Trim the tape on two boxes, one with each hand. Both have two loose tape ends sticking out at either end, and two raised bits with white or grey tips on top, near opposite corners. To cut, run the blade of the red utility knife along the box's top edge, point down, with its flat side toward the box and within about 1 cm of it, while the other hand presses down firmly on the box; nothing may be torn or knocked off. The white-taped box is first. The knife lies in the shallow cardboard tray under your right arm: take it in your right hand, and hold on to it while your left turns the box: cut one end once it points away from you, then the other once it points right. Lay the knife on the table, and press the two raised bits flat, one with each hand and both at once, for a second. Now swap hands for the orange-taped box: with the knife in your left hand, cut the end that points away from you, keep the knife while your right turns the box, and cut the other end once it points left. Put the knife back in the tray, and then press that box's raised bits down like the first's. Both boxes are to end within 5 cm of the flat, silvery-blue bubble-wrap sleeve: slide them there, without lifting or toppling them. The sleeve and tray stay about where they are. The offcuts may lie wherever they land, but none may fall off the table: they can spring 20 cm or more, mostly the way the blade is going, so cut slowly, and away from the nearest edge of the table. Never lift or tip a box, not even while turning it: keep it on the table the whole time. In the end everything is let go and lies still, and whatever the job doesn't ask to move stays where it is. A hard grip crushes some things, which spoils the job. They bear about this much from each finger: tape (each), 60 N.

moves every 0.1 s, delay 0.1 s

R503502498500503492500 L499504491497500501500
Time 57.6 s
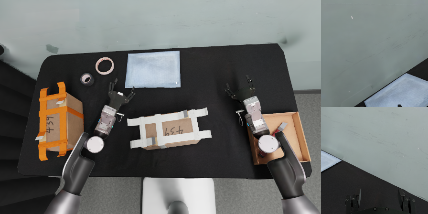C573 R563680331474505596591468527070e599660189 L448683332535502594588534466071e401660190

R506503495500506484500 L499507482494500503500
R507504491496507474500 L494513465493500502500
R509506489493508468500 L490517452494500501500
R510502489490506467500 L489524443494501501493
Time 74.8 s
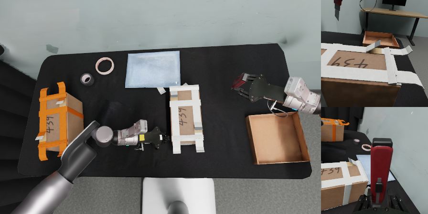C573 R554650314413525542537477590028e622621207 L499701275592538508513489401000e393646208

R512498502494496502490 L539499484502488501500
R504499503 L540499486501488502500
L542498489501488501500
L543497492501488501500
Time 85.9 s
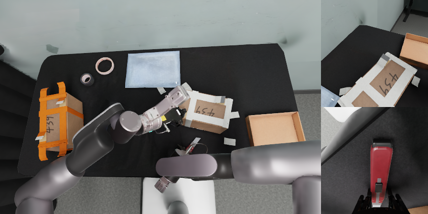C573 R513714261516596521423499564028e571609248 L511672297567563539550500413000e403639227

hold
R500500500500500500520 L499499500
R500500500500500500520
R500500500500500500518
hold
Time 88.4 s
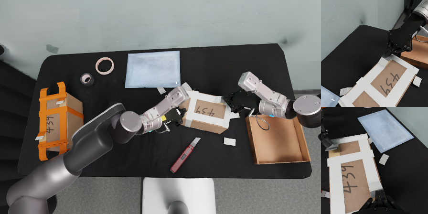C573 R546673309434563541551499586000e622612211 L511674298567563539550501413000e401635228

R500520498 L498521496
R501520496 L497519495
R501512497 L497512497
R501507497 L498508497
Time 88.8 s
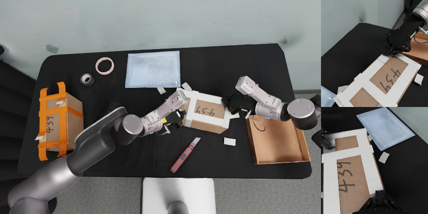C573 R546679310433562541551498586000e621614212 L511679297568562539550501413000e401636227

R501506497 L498508497
R501506497 L498508497
R501506497 L498508497
R501506497 L497508497
R501506497 L498508497
R501506497 L498508497
R501506497 L497508497
R501506497 L498508497
R501506497 L498508497
R501506497 L497508497
R501506497 L497508497
R501506497 L498508497
R501506497 L498508497
R501506497 L498508497
R501506497 L497508497
R495495489498501503500 L488497501501501504500
R489483481498503507500 L479486504504503508500
R478475464497504511514 L459475509507504512500
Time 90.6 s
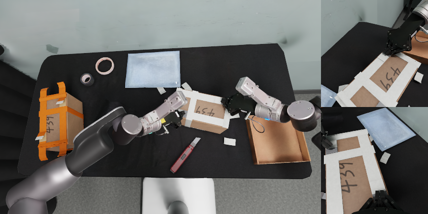C573 R544678307432561542553501585000e622614209 L508678298566564539548503413000e399634227

R471473453497505513507 L445469511508505514500
R468482448494505516517 L434471513508504515500
R468488451492506518512 L433472512507504514500
R470499457488508519526 L431475509506504513514
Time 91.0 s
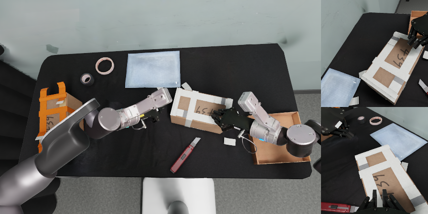C573 R533669291425548545558517580013e627612199 L487668302556571541539521410000e389621224

R469505460485509520518 L430477509506504512509
R471517468481512519526 L430481506506504510515
R472524474478513518518 L429482505506503509508
R474532482474515512527 L427486504505502509514
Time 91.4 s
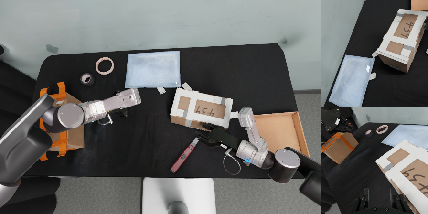C573 R521671279421536549561550562044e627615196 L460660305548576544528534410012e379610214

R476537489471517507518 L427487503504502508510
R479537498472519501513e485529516 L427491500504502507515
R483539504472521495505e480532521 L426493499504501506510
R487534512476521491500 L426497495503501505515
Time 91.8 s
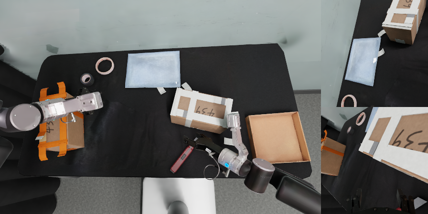C573 R515688277434552553569570517068e622625202 L432655306542578547519543412028e373605201

R489532518479521489500 L426498494503501505511
R494519523487514492500 L426502492502500504516
R496507524495507496500 L428506490502500503511
R502501528499508498500 L428511486502500503517
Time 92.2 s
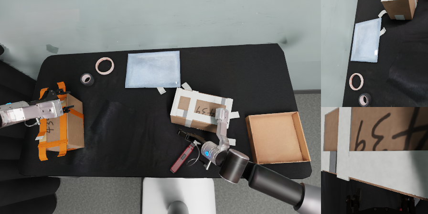C573 R513700284454573550578560482069e612634213 L404655305539578549514548413046e370603190

R500499529500510500500 L429515483501500503512
R499497530501514501500 L430519480501500502517
R501497533501519500500e477518510 L432522479501500500511
R502498534501520500500e474519510 L434528475500499499507
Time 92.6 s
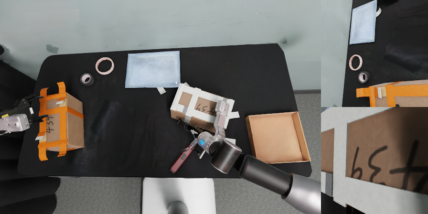C573 R513701295465574557574559469069e606637218 L377660299538577551510552415065e369603184

R502498533501520501500 L437531473500499498500
R504498529501518501500 L453527477500499494500
R506498526501515500500 L468521483499498492500
R504498516501509500500 L485513491499498495500
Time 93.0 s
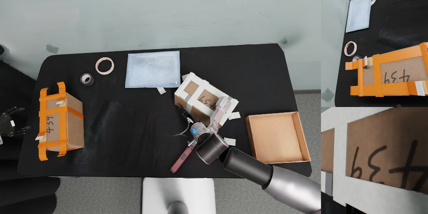C573 R515701306480574564564559451069e597643222 L356669291542574552513552415069e370604185

R502497508501503500500 L493507496
R501498503 L500502500
R502498503
R502498503
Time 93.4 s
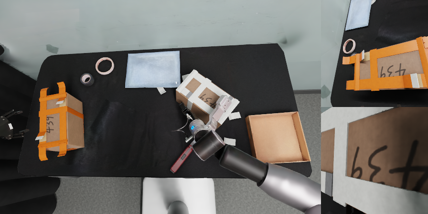C573 R515701308484574565562559448069e595644224 L353672289543574552515551415069e370604187

R501498503
R501498503
R501498502
R501498501
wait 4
R497493493502493501500 L501515500
R493487486504487502500 L501529500
R495480475507479503500 L502548498
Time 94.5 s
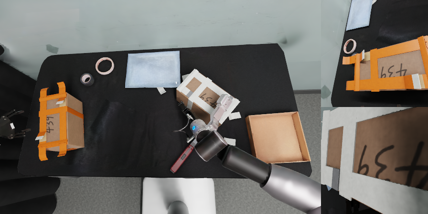C573 R515698308479571567564562454069e598642222 L353675290544573553516552416069e370605188

R495476467508473503500 L501558498
R503476465510473501500 L505555497
R505475466512473501500 L508547498
R510475467513473500500 L517528501499501500500
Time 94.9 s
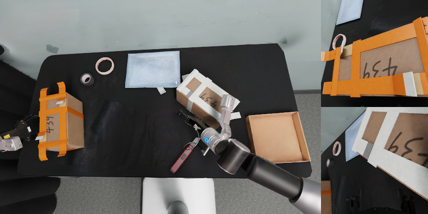C573 R512686297452559564572569490069e612634213 L354694291543573553516552416069e371610193

R515475469514474499500 L524515501
R521475473516476497493 L535504505499502500500
R525477476517477496493 L542501506499503501500
R531480481517479493492 L553498509500506500500
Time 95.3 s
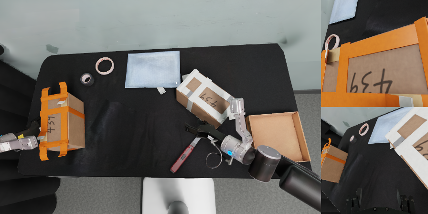C573 R517673286430546554569564535066e624622200 L363701291542575552515550415069e371610192

R536482486518481491495 L554497509501505499500
R540485492518484490494 L550496508501504500500
R544488497517486489500 L550496507501504500500
R545491503515488487494 L552496507501505500500
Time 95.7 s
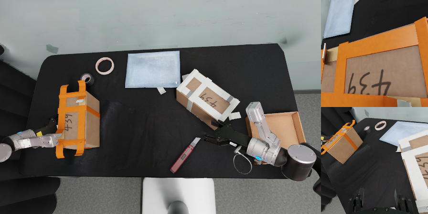C573 R531665280421543545561541568058e629611190 L381701294544575549511550414069e370608190

R546493508514490486500 L552497507500505500500
R546496512512492485500 L552496506500504500500
R546499514511494485500 L553496506501504500500
R537501513509495487500 L554496505501505500500
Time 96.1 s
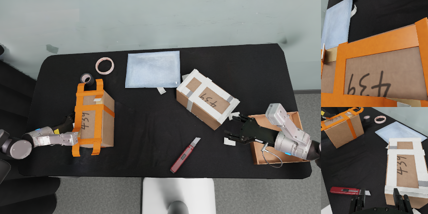C573 R549662282424551541554513583053e631606184 L399701295544576547507550414069e371609191

R529502511507496488500 L554497504501505500500
R515501506503498494500 L554496504501505500500
R505500503 L554496503500505500500
R500502500 L553496502500505500500
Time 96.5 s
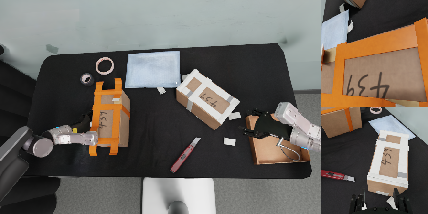C573 R559662286430557542551499586053e631604184 L418701296545577546502550413069e371610194

R499502499 L553496501501505500500e505513512
R499502499 L553497500501505500500e505514513
R498502499 L554498498500504499500
R499502499 L554498497500505499500
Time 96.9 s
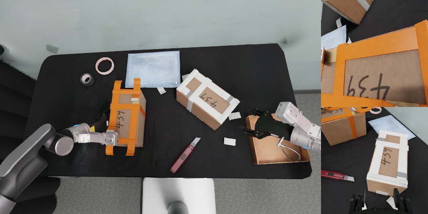C573 R559662286430557542551499586053e631604184 L436701297545577544498550414069e373614199

R499502499 L553498497500505500500
R500502499 L547498497500504500500
L543497497501504500500
L526497498501503499500
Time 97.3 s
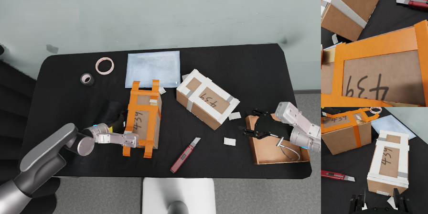C573 R559662285430557542551500586053e631604184 L453701296546578542494550414069e377618205

L513497498
L504498499
L503498500
L503498500
